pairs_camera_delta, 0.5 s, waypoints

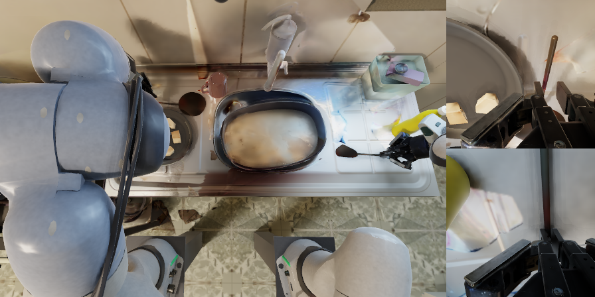R 596 22 839, -27 22 94, -16 95 -27, 9. L -269 -190 872, 28 26 92, -5 -96 29, 23. Camera 841, -2 -27 -96

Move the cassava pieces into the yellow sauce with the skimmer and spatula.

R: position x=+0 y=+0 z=+2 rotation rx=+0.0 ry=-0.1 rz=+0.1 grip=-9 | L: position x=+5 y=+5 z=+21 rotation rx=+0.5 ry=-0.2 rz=+0.3 grip=+1
